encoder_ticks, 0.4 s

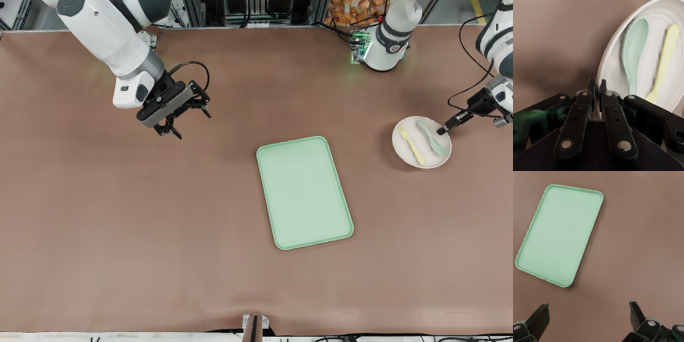R joints 17 -4 17 -125 21 142 -9, 480 -147 307, 17 37 -91, 53 -82 -23, 86. L joints -4 6 36 -151 -59 139 54, 368 667 62, 24 -44 -87, 42 -76 50, 5. Camera 828 27 937, -34 -2 -94, 0 100 -2
2245,2000,2236,620,2287,3661,1944,86,2004,2113,2452,330,1379,3628,2668,5

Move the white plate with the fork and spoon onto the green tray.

2245,2000,2236,621,2287,3661,1944,86,1996,2079,2456,306,1410,3638,2646,0
